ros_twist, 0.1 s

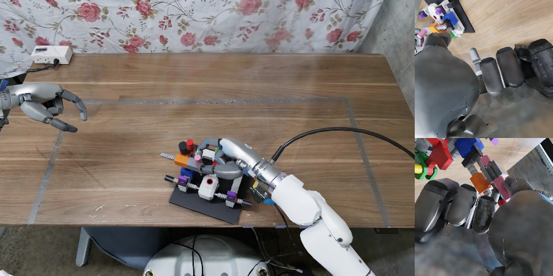R 407 18 186, 3 83 -56, -100 5 2, 13, tips -47 -143 236, -47 -164 236, -18 -133 140, 0 -134 138, 15 -145 126. L 478 322 254, -37 -58 -73, 92 -14 -35, 39, tips -64 140 220, -65 188 221, -27 150 121, -12 153 121, 8 162 108. Camera 32 1 866, 55 -1 -84, -1 -100 0

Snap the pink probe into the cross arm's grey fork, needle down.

right_twist: {linear: {x: 0.003, y: 0.009, z: 0.002}, angular: {x: 0.00, y: 0.00, z: 0.00}}
right_gripper: {position: 0.000}
right_thumb: {thumb_x: 0.000, thumb_y: 0.000, thumb_z: 0.000}
right_index: {index_x: 0.000, index_y: 0.000, index_z: 0.000}
right_middle: {middle_x: 0.000, middle_y: 0.000, middle_z: 0.000}
right_ring: {ring_x: 0.000, ring_y: 0.000, ring_z: 0.000}
right_little: {little_x: 0.000, little_y: 0.000, little_z: 0.000}
left_twist: {linear: {x: 0.000, y: 0.000, z: 0.000}, angular: {x: 0.00, y: 0.00, z: 0.00}}
left_gripper: {position: 0.041}
left_thumb: {thumb_x: 0.000, thumb_y: 0.000, thumb_z: 0.000}
left_index: {index_x: 0.000, index_y: 0.000, index_z: 0.000}
left_middle: {middle_x: 0.000, middle_y: 0.000, middle_z: 0.000}
left_ring: {ring_x: 0.000, ring_y: 0.000, ring_z: 0.000}
left_little: {little_x: 0.000, little_y: 0.000, little_z: 0.000}
